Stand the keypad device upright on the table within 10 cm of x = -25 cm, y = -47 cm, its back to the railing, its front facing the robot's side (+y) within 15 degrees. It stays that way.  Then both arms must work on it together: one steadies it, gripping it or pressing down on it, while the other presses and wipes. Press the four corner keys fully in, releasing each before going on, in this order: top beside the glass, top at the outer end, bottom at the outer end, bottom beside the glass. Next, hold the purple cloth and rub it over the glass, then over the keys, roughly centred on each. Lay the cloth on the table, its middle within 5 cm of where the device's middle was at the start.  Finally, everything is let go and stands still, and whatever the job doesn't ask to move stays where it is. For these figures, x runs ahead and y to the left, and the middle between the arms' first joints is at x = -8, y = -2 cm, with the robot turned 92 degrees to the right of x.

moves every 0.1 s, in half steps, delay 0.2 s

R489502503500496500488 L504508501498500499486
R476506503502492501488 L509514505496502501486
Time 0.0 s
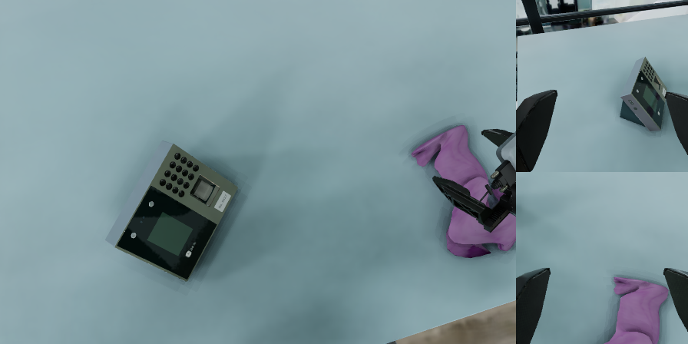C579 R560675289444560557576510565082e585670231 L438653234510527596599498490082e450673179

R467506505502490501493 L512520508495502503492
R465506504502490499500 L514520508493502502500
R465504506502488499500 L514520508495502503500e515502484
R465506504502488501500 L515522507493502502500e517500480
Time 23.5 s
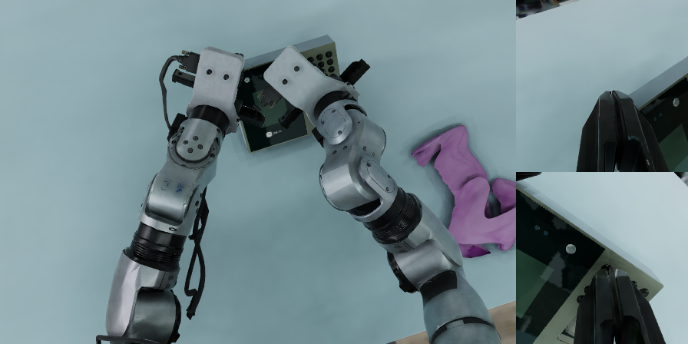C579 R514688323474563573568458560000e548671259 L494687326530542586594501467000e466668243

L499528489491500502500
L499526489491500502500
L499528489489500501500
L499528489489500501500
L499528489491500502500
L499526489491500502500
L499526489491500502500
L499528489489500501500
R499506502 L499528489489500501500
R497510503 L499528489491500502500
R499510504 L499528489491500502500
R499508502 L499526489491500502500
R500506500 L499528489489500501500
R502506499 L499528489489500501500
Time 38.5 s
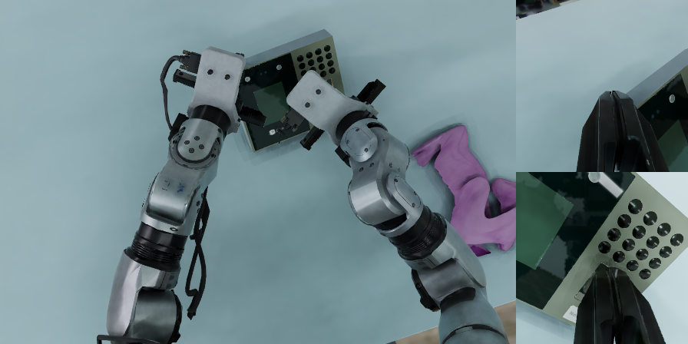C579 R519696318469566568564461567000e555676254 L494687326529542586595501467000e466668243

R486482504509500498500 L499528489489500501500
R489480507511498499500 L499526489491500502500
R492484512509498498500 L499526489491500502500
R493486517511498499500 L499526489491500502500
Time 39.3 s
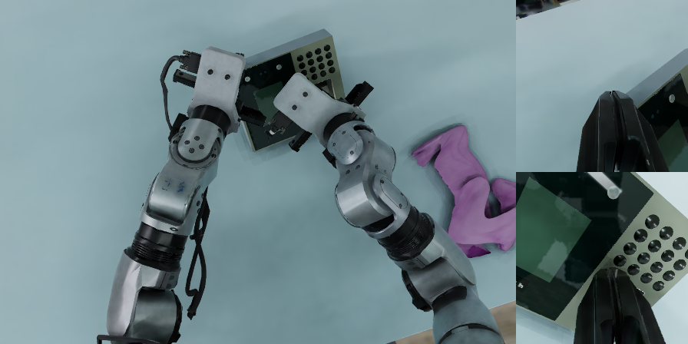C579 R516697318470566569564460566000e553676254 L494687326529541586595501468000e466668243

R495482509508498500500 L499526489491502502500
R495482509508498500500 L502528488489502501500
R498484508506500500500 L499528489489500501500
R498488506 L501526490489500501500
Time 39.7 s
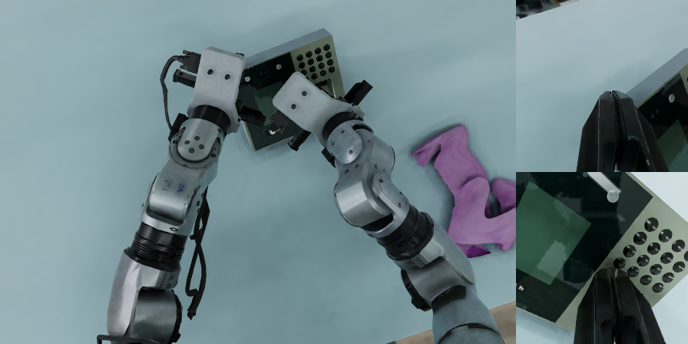C579 R516696318470566569564460566000e552676254 L494687326529541586595501467000e466668243

R499492502 L501526490489502501500
R500496500 L499526489491500502500
L499526489491500502500
L499526489491500502500
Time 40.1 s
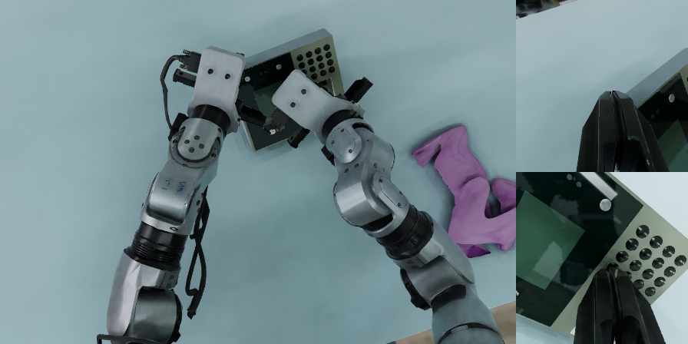C579 R516695319469564571564458565000e552675255 L494687326529542586594501467000e466668243

L499528489491500502500
R501502502 L499528489491500502500
R502504507500498500500 L499528489491500502500
R502506507 L499528489491500502500
R501508504 L499528489489500501500
R500508500 L499528489489500501500
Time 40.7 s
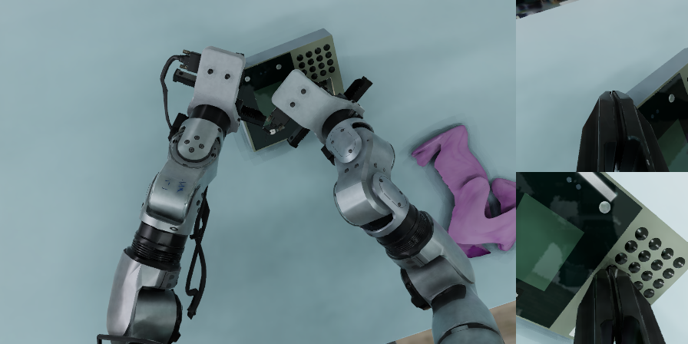C579 R516695320469563571563458565000e552675255 L494687326529542586595501467000e466668243

R500506500 L499528489489500501500
R500508500 L499526489491500502500
R501508498 L499526489491500502500
R501508498 L500526487491502502500
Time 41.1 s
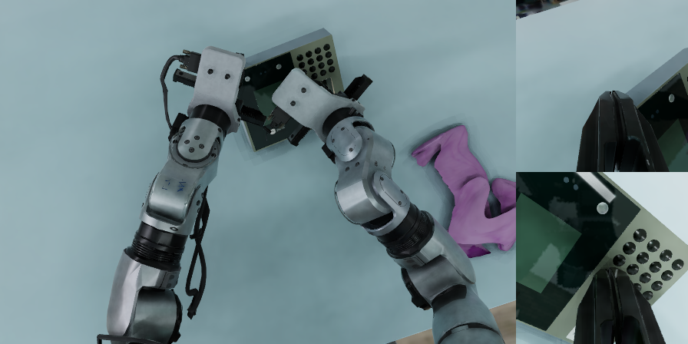C579 R516695320469563571563457565000e552675255 L494687326529542586595501467000e466668243

R501508498 L499528489489500501500
R501506498 L500528487489500501500
R501506496 L499528489489500501500
R501506496 L499528489491502502500
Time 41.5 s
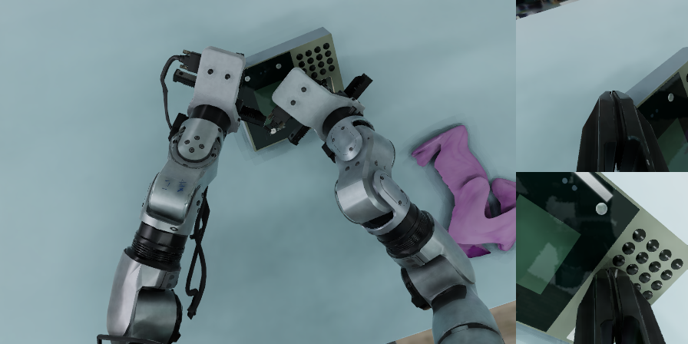C579 R516695320469563572563457565000e553675255 L494687326529542586595501467000e466668243

R501504496 L499528489491500502500
R501504498 L499526489491502502500
R501506498 L499528489491500502500
R501506496 L499528489489500501500
R501504498 L499528489489500501500
R501504498 L499528489489500501500
R501504498 L499526489491500502500
R503494490498498499500 L499526489491500502500
R505484485 L499526489491500502500
R527466481 L499528489489500501500
R544444484508494500500 L499528489489500501500
R558458476505492506514 L499528489489500501500
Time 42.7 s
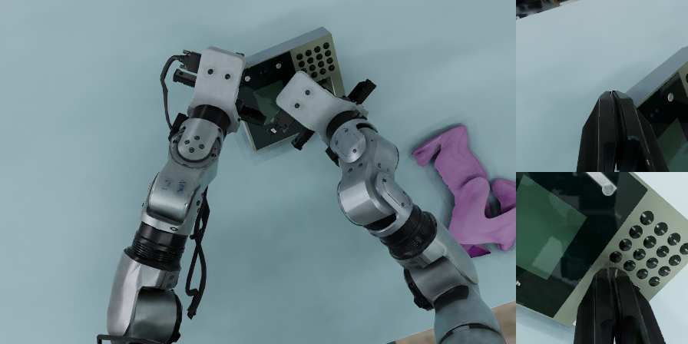C579 R518695317469566569563460567000e556675254 L494687326529542586595501467000e466668243

R556474467500488513507 L499526489491500502500
R545484470500488515500 L499526489491500502500
R544480472504488516500 L499526489491500502500
R549480471502488515500 L499528489489500501500
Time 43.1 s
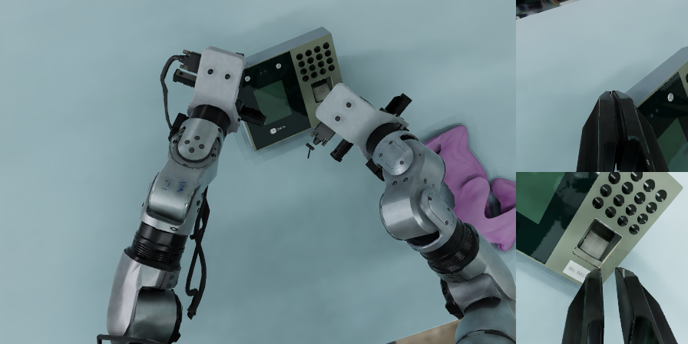C579 R530695311465568564562465571005e566675249 L494687326529542586595501467000e466668243

R547480475502488513505 L499528489489500501500
R547478475504488514508 L499528489489500501500
R553484470502488513506 L499526489491500502500
R551482476505490512500 L499526489491500502500
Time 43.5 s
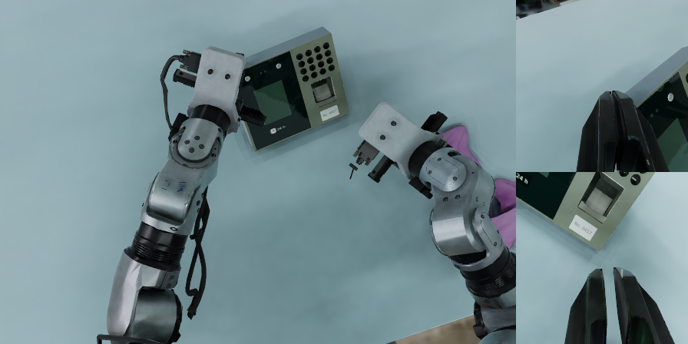C579 R539696305458569559561474575009e574676241 L494687326529542586595501467000e466668243

R551482476505488512505 L499526489491500502500
R559488472500488513505 L499528489489500501500
R556490473501490511500 L499528489489500501500
R558488476502490509500 L499528489489500501500
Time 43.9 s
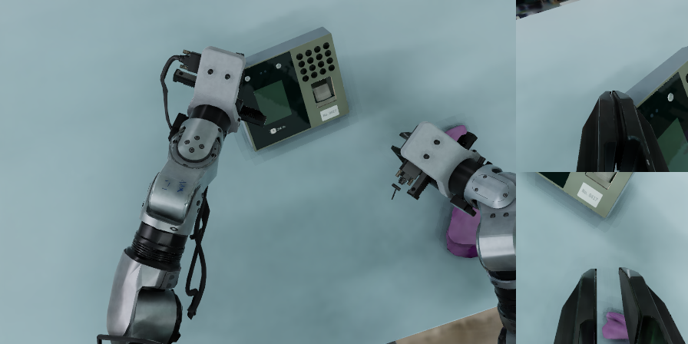C579 R550697297448567552559484579017e580675230 L494687326529542586595501467000e466668243

R561492470501488511500 L499526489491500502500
R559494472500490508500 L499526489491500502500
R559492470501490511508 L499526489491500502500
R559494470500490508508 L499528489489500501500
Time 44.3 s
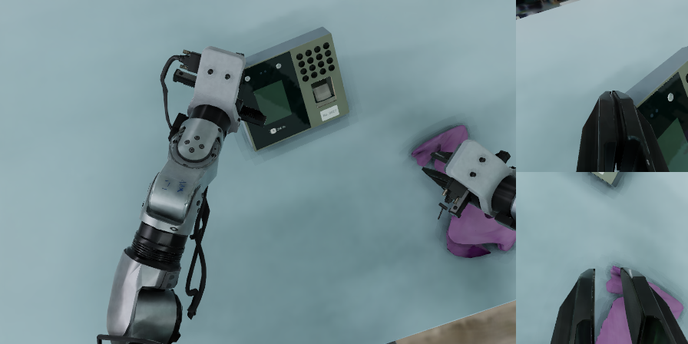C579 R560699290440565547556492583017e583673223 L494687326529542586595501467000e466668243

R559496470500490508500 L499528489489500501500
R539492482503492505500 L499528489489500501500
R533492487503494503505e521472494 L499526489491500502500
R531492486501494502505e523468494 L499526489491500502500
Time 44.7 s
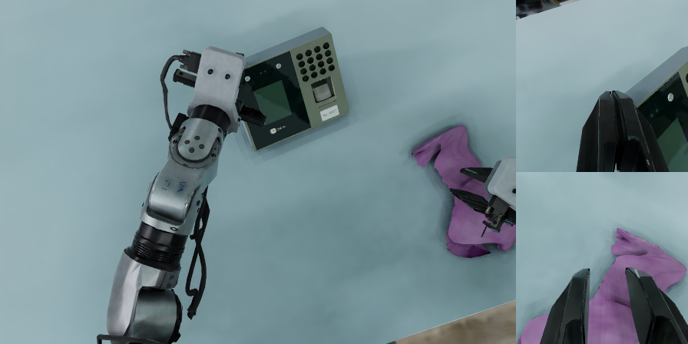C579 R569700285434563542552498585025e585670220 L494687326529542586595501467000e466668243

R529494486501494502500 L499526489491500502500
R522496490503496505500 L499528489489500501500
R519494491 L499528489489500501500
R521492494502496501500e515474500 L499528489489500501500
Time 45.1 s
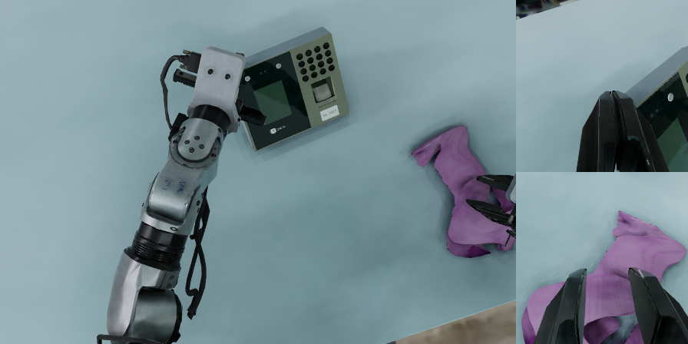C579 R573701282432562539550501586029e588667220 L494687326529542586595501467000e466668243

R518490495e518470501 L499526489491500502500
R516494494 L499526489491500502500
R512494495503498503500 L499526489491500502500
R513492498 L499528489489500501500
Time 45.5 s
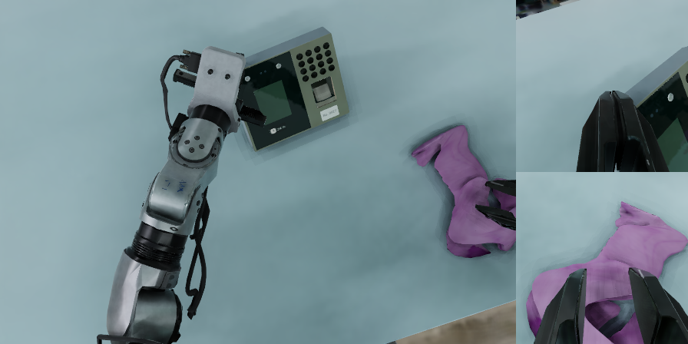C579 R576701280431562537549503587029e589665220 L494687326529542586595501467000e466668243

R511492499 L499528489489500501500
R507490504505496497500e510482503 L499528489489500501500
R505488506505496497500e510482503 L499526489491500502500
R503490505 L499526489491500502500
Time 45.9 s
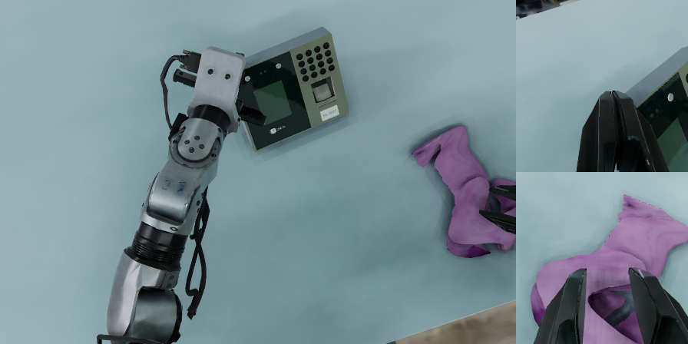C579 R577701279429561536549504587029e590664220 L494687326529542586595501467000e466668243

R503492503 L499526489491500502500
R505492504 L499528489489500501500
R505492504 L499528489489500501500
R503494503 L499528489489500501500
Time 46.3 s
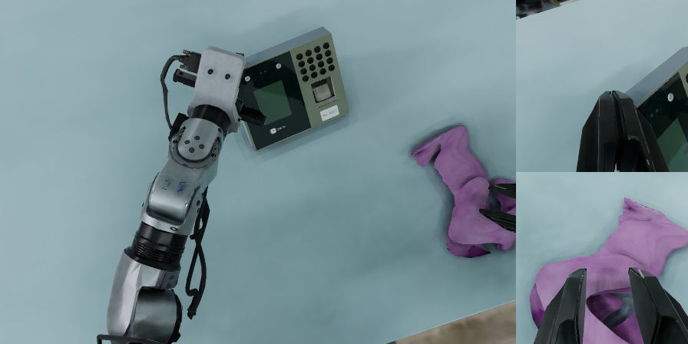C579 R577701279429561536547503588029e590663221 L494687326529542586595501467000e466668243

R501496502 L499526489491500502500
L499526489491500502500
L499526489491500502500
L499528489489500501500
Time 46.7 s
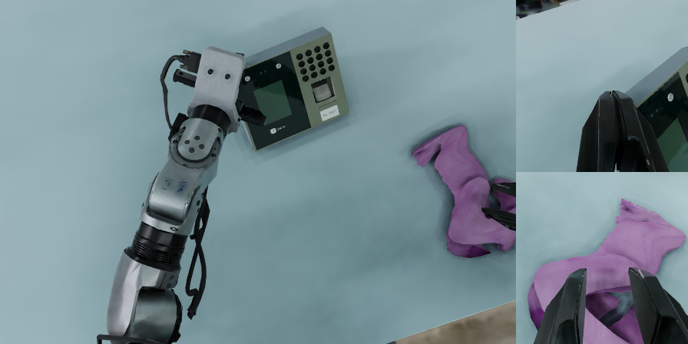C579 R577700280429561537548502588029e590663222 L494687326529542586595501467000e466668243

L499528489489500501500
R497522503497492495500 L499528489489500501500
R494546506495486488500 L499528489491500502500
R495564503490484484500 L499526489491500502500
R497566495490484484500 L499526489491500502500
R498556491490490491500 L499528489489500501500
R499548489493494496500e496502520 L499528489489500501500
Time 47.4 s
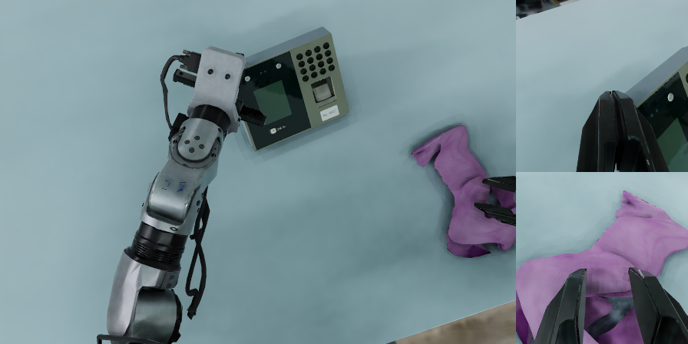C579 R576706282430565531541500591029e589664226 L494687326529542586595501467000e466668243

R500540487490514497500e506494487 L499528489489500501500
R499534489488534498500 L499526489491500502500
R496528493487546500500 L499526489491500502500
R494526494487546500500 L499526489491500502500
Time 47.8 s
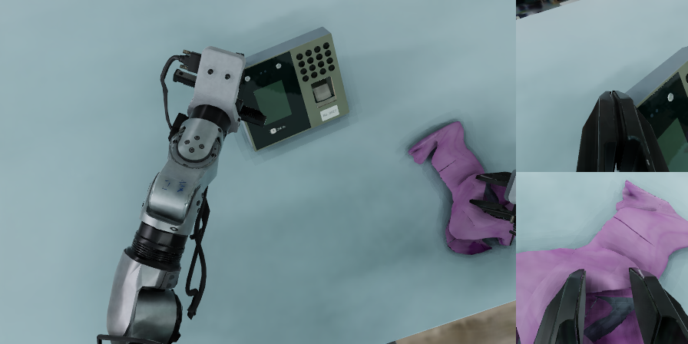C579 R576708284431564534541496591029e589664228 L494687326529542586595501467000e466668243

R495524494489548501500 L499528489489500501500
R495526494487548500500 L499528489489500501500
R498526493487548500500 L497528489489500501500
R500526492487548500500 L499526489491500502500
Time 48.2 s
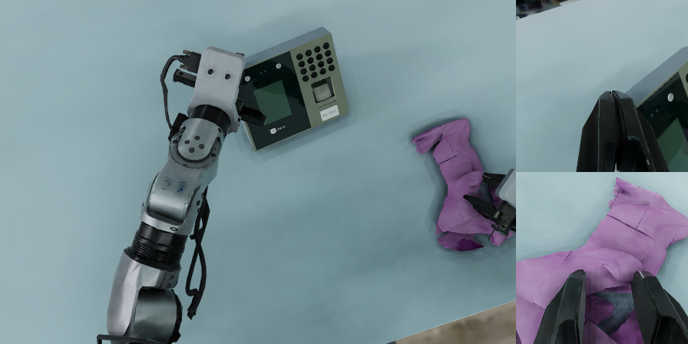C579 R574708286443563552566497575029e590663219 L494687326529542586595501467000e466668243

R503526490487550500500 L500526487491502502500
R503526490487550500500 L499528489489500501500
R503526489487548500500 L499528489489500501500
R504526487485548500500 L499528489489500501500
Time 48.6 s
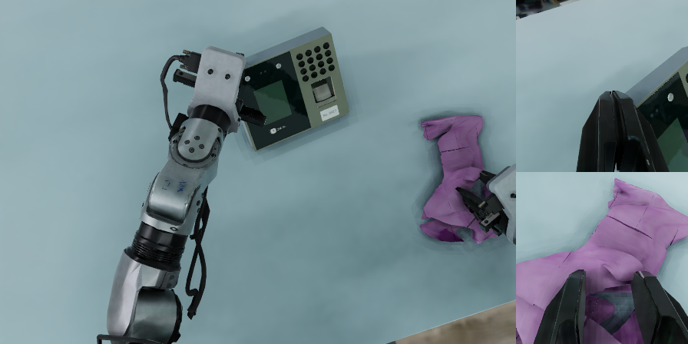C579 R573708287456563565582498557029e589665214 L494687326529542586595501467000e466668243

R504526487485548500500 L499526489491500502500
R504526487485548500500 L499528489491500502500
R502526486488546498500e461544492 L499526489491500502500
R501526484488546498500e453548496 L499528489489500501500
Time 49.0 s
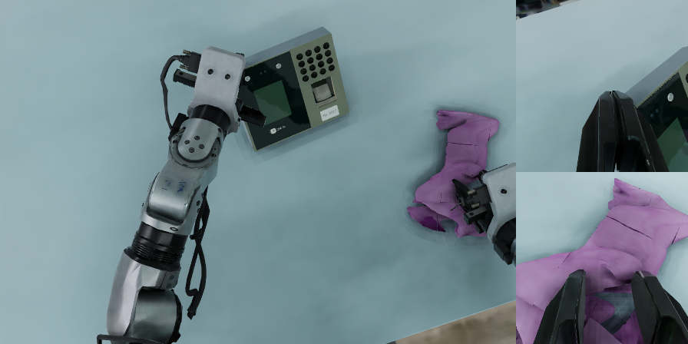C579 R573708289475562574595500532029e585669211 L494687326529542586595501467000e466668243

R501526484486544498500 L499528489489500501500
R500526485486542498500 L499528489489500501500
R498526485485544500500 L499526489491500502500
R496526484485544500500 L499528489491500502500
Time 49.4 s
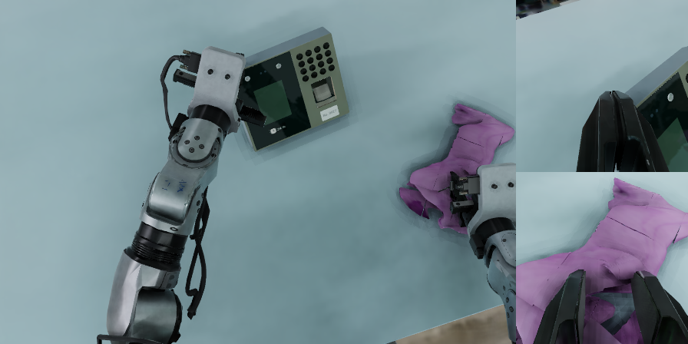C579 R573708291498562578600501501029e576678212 L494687326529542586595501467000e466668243

R495522482485526500500 L499526489491500502500
R496516480487510500500 L499528489489500501500
R494486479492500500500 L499528489489500501500
R493456483496498499500 L499528489489500501500
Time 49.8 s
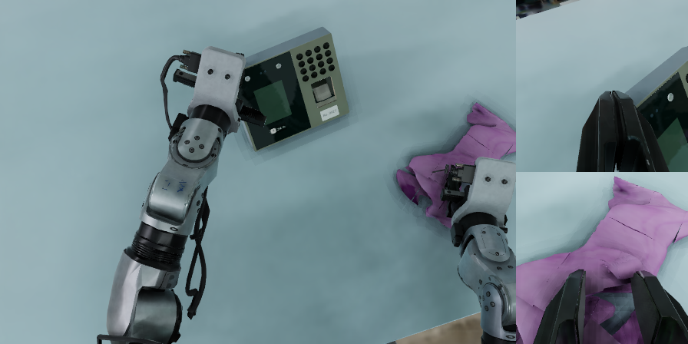C579 R573708291513563576598502482029e570682215 L494687326529542586595501467000e466668243

R494462479498484499506 L499526489491500502500
R495474482500468500506 L499526489491500502500
R496492478498460499510 L499526489491500502500
R495494482499458502508 L499528489489500501500
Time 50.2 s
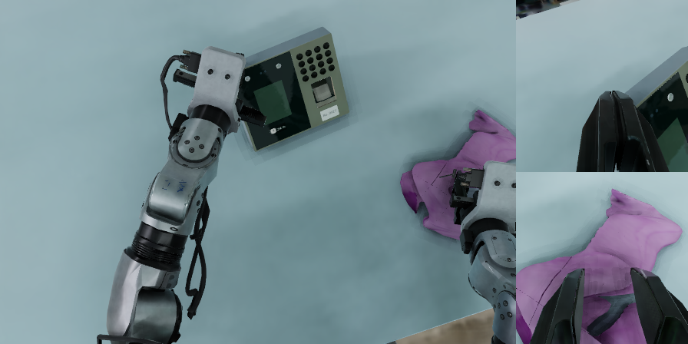C579 R575703286510567574599499488035e573680214 L494687326529542586595501467000e466668243

R496496484499458504511 L499528489489500501500
R503498482498460501507 L499528489489500501500
R503498482498460501510 L497526489491500502500
R506498481498460499507 L499526489491500502500
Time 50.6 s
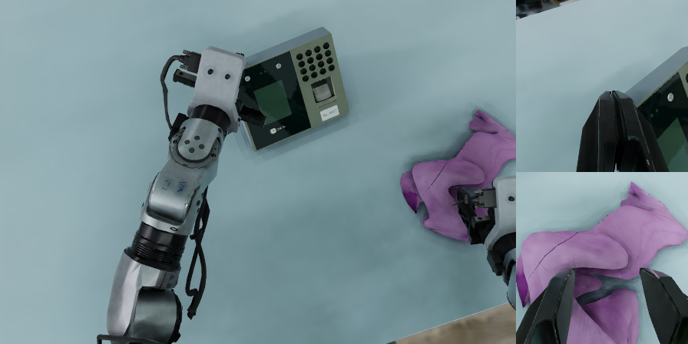C579 R575702283491567573599500511047e582672208 L494687326529542586595501467000e466668243

R508498481499460498511 L499528489491500502500
R510498480499460498508 L499528489489500501500
R513500479499460498510 L499528489489500501500
R513500477497460497507 L499528489489500501500
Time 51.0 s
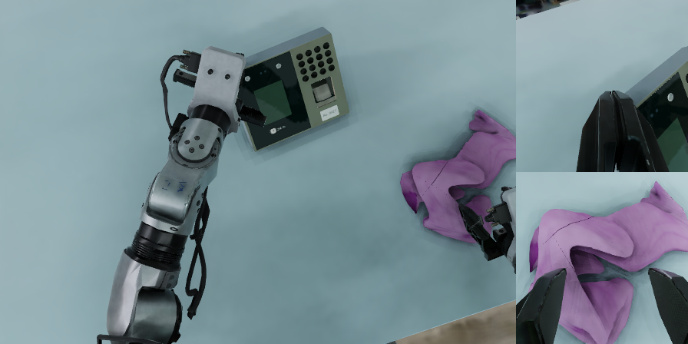C579 R576701279471568567592501539062e587662205 L494687326529542586595501467000e466668243

R511502485499474498500 L499526489491500502500
R511502485499478498507 L499526489491500502500
R512502483497478497507 L499526489491500502500
R514504481497476495500 L499528489489500501500
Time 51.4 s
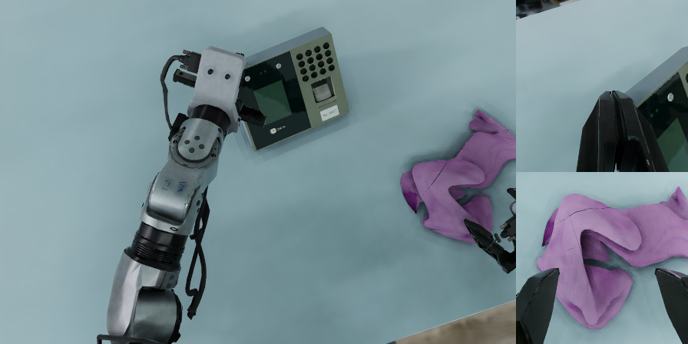C579 R577700277459569560584501555070e590658205 L494687326529542586595501467000e466668243

R513504483497478495507 L499528489489500501500
R514504481497478497507 L499528489489500501500
R514504481495478496500 L499526489491500502500
R513504483497482497500 L499528489491500502500
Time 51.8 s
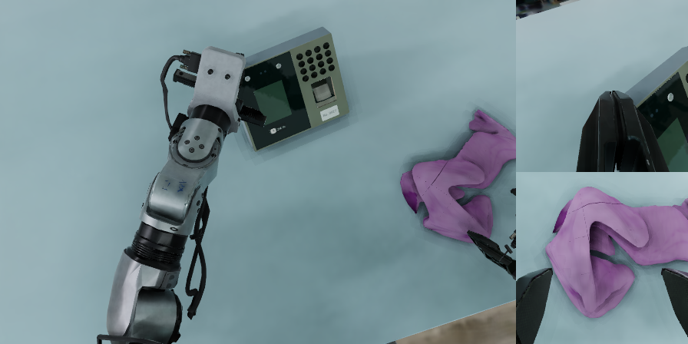C579 R578699274450569552574501568081e591656206 L494687326529542586595501467000e466668243

R510506488497490497500 L499526489491500502500
R507506492 L499528489489500501500
R506508495 L499528489489500501500
R506508495 L497528489489500501500
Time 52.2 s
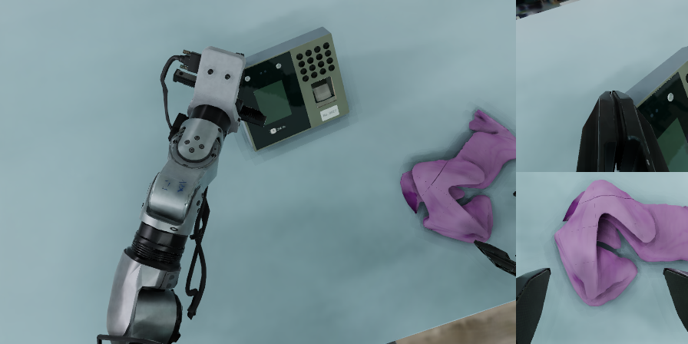C579 R579699273447570548568502573081e591655207 L494687326529542586595501467000e466668243

R506508495 L499526489491500502500
R506506495 L499526489491500502500
R503506497 L499528489489500501500
R503504497 L499528489489500501500
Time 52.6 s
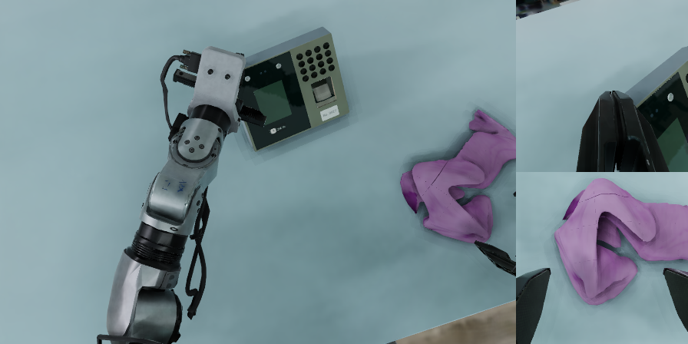C579 R579699272447570547568501574081e591655207 L494687326529542586595501467000e466668243

L499528489489500501500
L499526489491500502500
L499526489491500502500
L499526489491500502500
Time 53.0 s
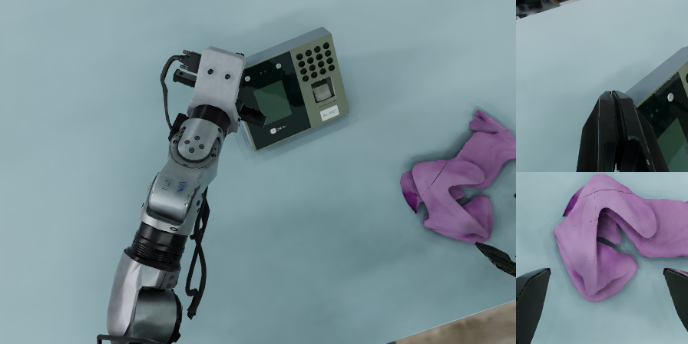C579 R580700272447571547568502574081e591655207 L494687326529542586595501467000e466668243

L499528489489500501500
R496522507494496492500 L499528489489500501500
R494538513488492486500 L499528489489500501500
R494544513484492483500 L499526489491500502500
R498542506489496488500 L499526489491500502500
R500536500494498494500 L499526489491500502500
R502530501 L499528489489500501500
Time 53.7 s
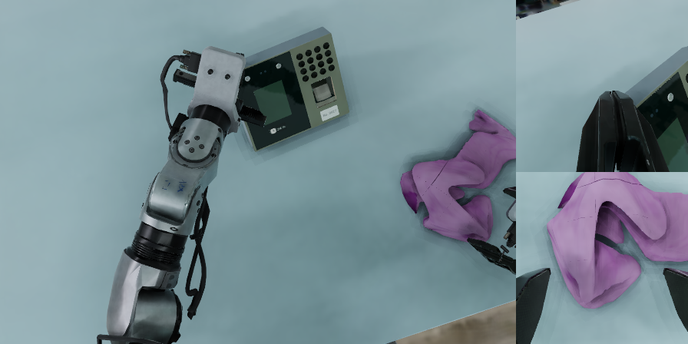C579 R578706274451577540564502577081e592656212 L494687326529542586595501467000e466668243

R499524502 L499528489489500501500
R499516502 L499528489489500501500
R499512502 L499526489491500502500
R499512502 L499526489491500502500
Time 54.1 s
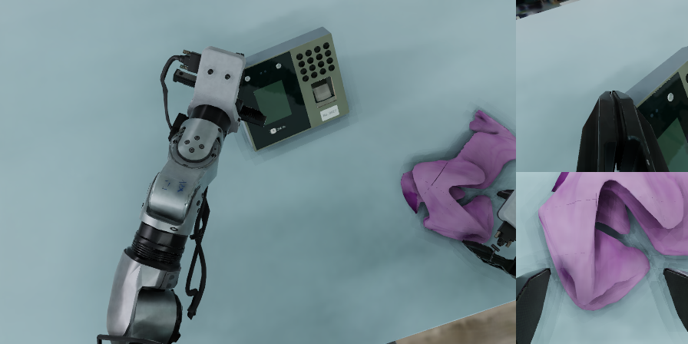C579 R578711274452579538564502577081e592658213 L494687326529542586595501467000e466668243

R499514502 L499526489491500502500
R500516500 L499528489489500501500
R499516498 L499528489489500501500
R499512498 L499528489489500501500
